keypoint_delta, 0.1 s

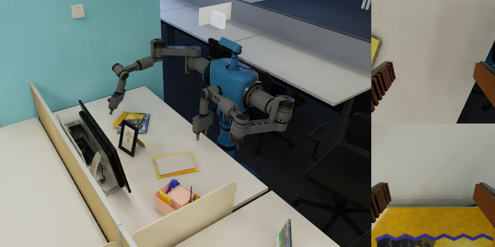R -482 1182 1886, -36 93 10, 28 0 96, 68. L 98 1185 1600, -3 100 2, 70 0 71, 67. Camera 1269, 0 56 83, 100 0 0

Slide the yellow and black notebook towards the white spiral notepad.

R502532500500502497503501505 L500500500503500503497500497
